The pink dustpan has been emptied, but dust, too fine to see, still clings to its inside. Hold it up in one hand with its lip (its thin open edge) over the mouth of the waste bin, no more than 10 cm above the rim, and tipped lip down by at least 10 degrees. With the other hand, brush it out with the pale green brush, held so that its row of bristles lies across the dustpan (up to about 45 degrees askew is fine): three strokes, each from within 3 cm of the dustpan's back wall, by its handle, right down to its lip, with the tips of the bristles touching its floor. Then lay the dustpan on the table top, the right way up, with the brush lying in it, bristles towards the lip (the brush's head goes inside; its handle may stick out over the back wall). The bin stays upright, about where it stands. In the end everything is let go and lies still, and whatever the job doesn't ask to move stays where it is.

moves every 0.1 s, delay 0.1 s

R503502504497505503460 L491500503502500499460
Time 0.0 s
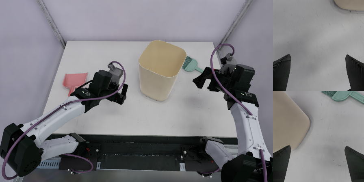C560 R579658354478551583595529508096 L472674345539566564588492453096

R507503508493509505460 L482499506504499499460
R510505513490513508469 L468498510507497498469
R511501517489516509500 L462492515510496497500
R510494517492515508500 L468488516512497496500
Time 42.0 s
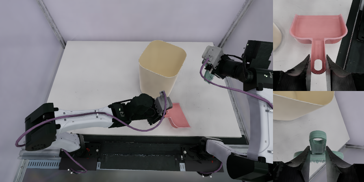C560 R569631351454557568538443573023 L528672312585545527531498405026

R499543486488491483490 L504518508504495495490
R501544485488490481490 L504513508504496495490
R502547483486488478490 L499515506504496495490
R504550481485487477490 L493520504503496497490
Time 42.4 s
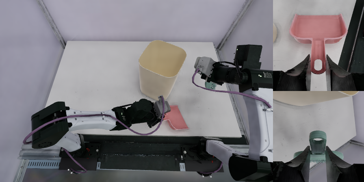C560 R570640346460571558524446581023 L529679313586542528532498405026

R507549482484487476490 L488526502502496499490
R510550483483487476490 L485531501502496501490
R512547485484488476490 L485535501501496502490
R512544487485489478490 L485536501500496504490
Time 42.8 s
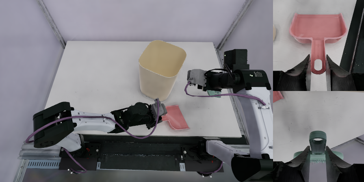C560 R573651340473585545505454589023 L527683312588537529532498405026

R510537489487490481490 L486533502500496505490
R509531492489491484490 L487529502500496506490
R508528493490492486490 L488526502500496506490
R506526494491493488490 L489523502500496505490
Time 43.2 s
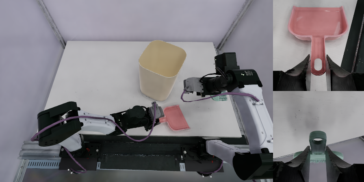C560 R576657338486592537493462592023 L526687311589537529532498405026

R504525494491493489490 L489522502500496505490
R503523495492494491490 L489521503500496506490
R501523495491494493490 L489519503500496506490
R499523495491494495490 L489518503500496506490
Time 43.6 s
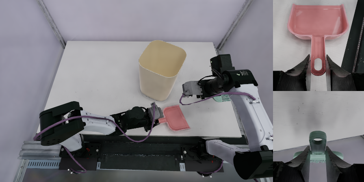C560 R578660337493594533487466593023 L525689311589536529532498405026

R497524495491494496490 L489518503500496506490
R496522495492495497490 L489518503500496506490
R496519495493495498490 L490518503500496506490
R496516497494496498490 L490517503500496506490
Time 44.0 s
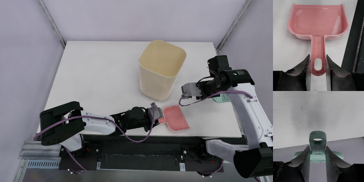C560 R578662336495595530485470594023 L525690311588537529532498405026

R496515497495496499490 L491515503500496506490
R496515497495496499490 L493511503500497505490
R496515497495496499490 L495507503500498503490
R496512498495497500490 L497504502
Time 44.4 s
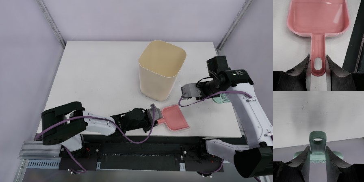C560 R578664336495596527483472595023 L523692311586540531534499406026

R497507500497498500490 L498502501
R498503501
hold
hold
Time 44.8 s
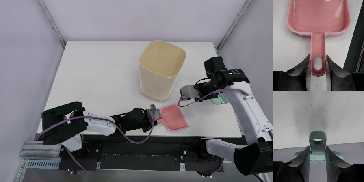C560 R578666335495597524481475595023 L523693312586541532535499406026

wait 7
L501499500500500500529
L501499500500500500529
L501499500500500500527
L504493501
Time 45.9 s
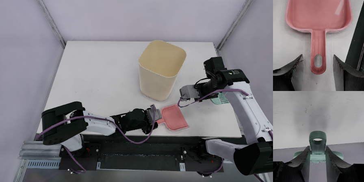C560 R577666336495597525481475595023 L521695311584544531535499406054

L506490501501501496500
L506490501501501496500
L506490501501501496500
L506490501502501496500
L506491501502500496500
L504483501501500497500
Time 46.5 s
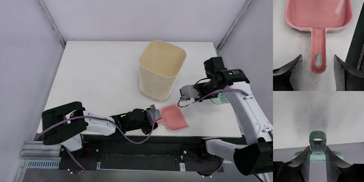C560 R578666336495597525481475595023 L522695311585543532535500406054

L501476500500500499500
R492500495499502500490 L493465499500501500500
R483501491498504501490 L487455498501502500500
R482501490497504501490 L486461498
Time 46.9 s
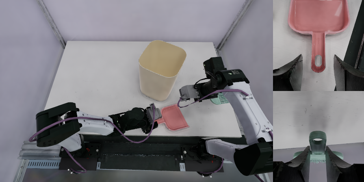C560 R575666335495597525480474595023 L521686311586540532535500406054

R477502485495505500490 L476472500500502503500
R473503482494505500490 L467483503499502506500
R469504480493504499490 L462489503499502507500
R467505479492504499490 L459492503499502507500
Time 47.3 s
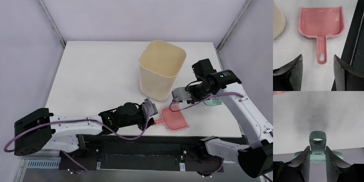C560 R564667331492597522478477595023 L514674313587537533535502406054

R468505479492505498490 L457501502499502508500
R466504480492504498490 L453511502498502510500
R477500487495505498490 L463517499497502510500
R476500488496505498490 L464517498497503509500
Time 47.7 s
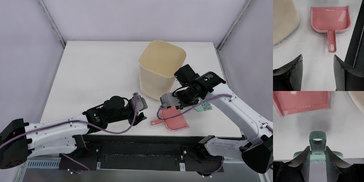C560 R552670325492599514475484595023 L503669316586536535536505407054

R474501488496504498490 L463516498497503508500
R466504485495502498490 L456516501497501508500
R474502489496502498490 L465513498497501507500
R474505490496503498490 L469514496497502506500
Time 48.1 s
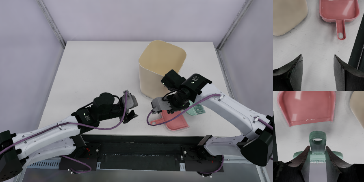C560 R543672321494599510472489595023 L493668319585537538538507408054

R471508490496503499490 L470518495496502506500
R464512488495501499490 L464519499496499506500
R472509492496501499490 L472516496496500505500
R475510495497502500490 L479514494496501505500
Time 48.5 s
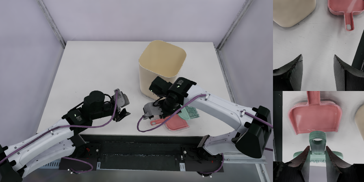C560 R535677316498600504470495595023 L484668321583538542541509409054

R478510496498502501490 L484516493495501505500
R478511495498501501490 L484518495495499505500
R479512495497500500490 L485516496495499504500
R483510496 L487514495495499503500
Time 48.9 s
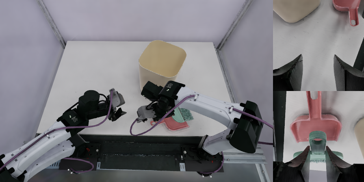C560 R529681315498600503468497595023 L481668321582538543542511410054

R489506498 L490514495495500503500
R492505499498501500490 L493515493495501503500
R495506499 L496515493495501503500
R496508499 L496515493494501503500
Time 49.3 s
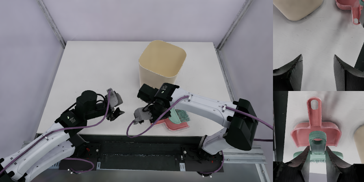C560 R527683314498600502468497595023 L479668322581538544543511411054

R497510498498500499490 L496513493495501503500
R498512497 L496513494495501503500
R500513496497500497490 L497512494495501503500
R501510496497500497490 L498508496496501502500
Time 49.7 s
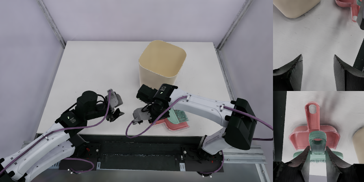C560 R526685314497600502467497594023 L479671321581541543543509410054

R501507497498500498490 L499504498
R502504497
R502504497
R502503497
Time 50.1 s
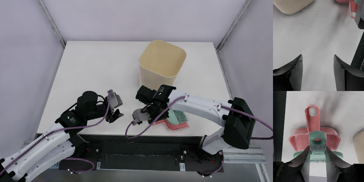C560 R525686314498600502467497594023 L478672320581542541542507410054

R502503497
R503502497
R503502497
R503502497
R503501498
R502501498
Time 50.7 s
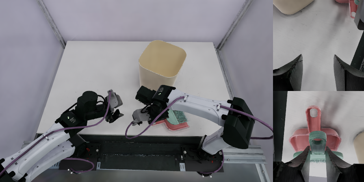C560 R525687314498600501467498594023 L478672320581542541542507410054

R502500499
R502500499
hold
hold
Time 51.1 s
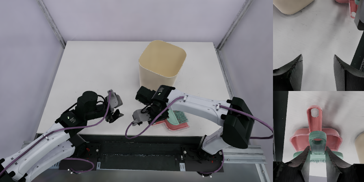C560 R526687314499600500467499594023 L478672320581542541542507410054

hold
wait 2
R500507499
R501513497
R500514498
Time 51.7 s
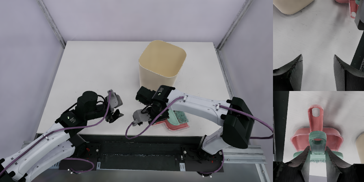C560 R527689313501600499467501595023 L478672320581542541542507410054

R496513501
R492511504502500503490
R492512504502500503490
R493510503
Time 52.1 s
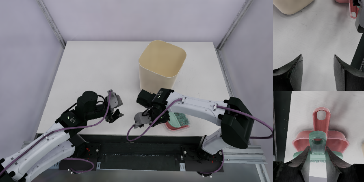C560 R528693312502600499468502595023 L478672320581542541542507410054

R493509503502500503490
R493508504502499503490
R493507504502499503490
R493508504
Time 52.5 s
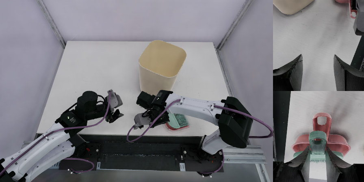C560 R528695312502600499468502595023 L478672320581542541542507410054

R493508504
R494506504
R494503504
R494501504
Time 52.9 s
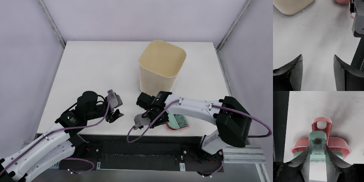C560 R528697312502600499468502595023 L478671320581542541542508410054

R494501504
R494501503
R495500503
R497500502
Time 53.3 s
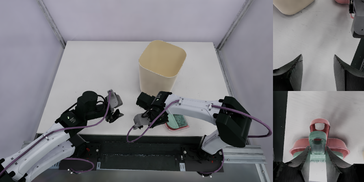C560 R527697312500600500467500595023 L478671320581542541542508410054

R498500501
hold
hold
hold
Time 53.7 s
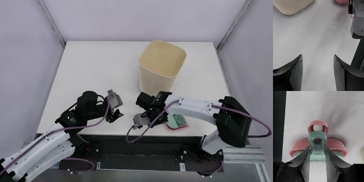C560 R526697312499600500467499595023 L478671320581542541542508410054

hold
R500500500500500500522
R501500500499500500522
R501500500499500500521
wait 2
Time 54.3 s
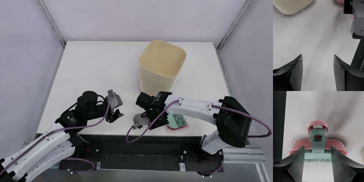C560 R526697312499600500467499594044 L478671320581542541542508410054

hold
hold
R501493499
R502485499499500499500
R502472499
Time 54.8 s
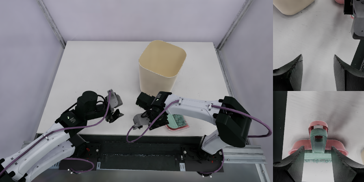C560 R527697312500600499467501594044 L478671320581542541542508410054

R500459500
R498450501
R501446500
R503451499
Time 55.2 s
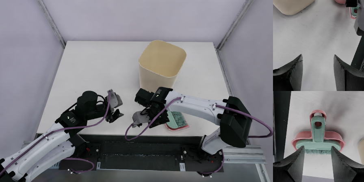C560 R525686313500600499467501594044 L478671320581542541542508410054

R504458498501501500500
R505472497
R505482497
R504488499
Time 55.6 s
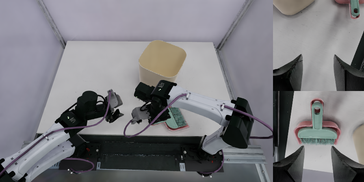C560 R526678312501600499467502594044 L478671320581542541542508410054

R502489500
R500489501502501502500
R500489502502501503500
R499490502502501503500
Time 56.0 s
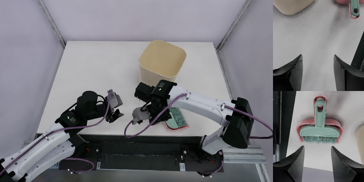C560 R526678312502600498467502594044 L478671320581542541542508410054

R500493502502501502500
R499496501
R500500501
hold
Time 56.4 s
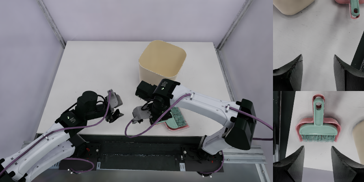C560 R526675312499600500467500594044 L478671320581542541542508410054

hold
hold
hold
hold
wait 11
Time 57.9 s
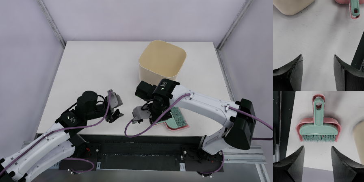C560 R526676312500600500467500594044 L478671320581542541542508410054

hold
hold
hold
hold
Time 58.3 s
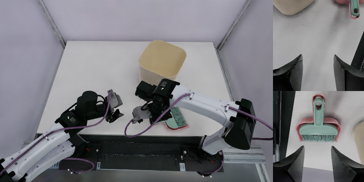C560 R526676312500600500467500594044 L478671320581542541542508410054

done
